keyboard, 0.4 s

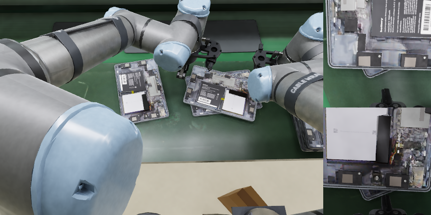R 361 687 367, 0 100 0, 26 1 97, 0. L 81 690 442, 0 100 0, -26 0 -97, 0. Camera 747, 1 91 41, 100 -1 0

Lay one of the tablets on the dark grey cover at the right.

R> f2 s4 e1 L> f2 s1 e1
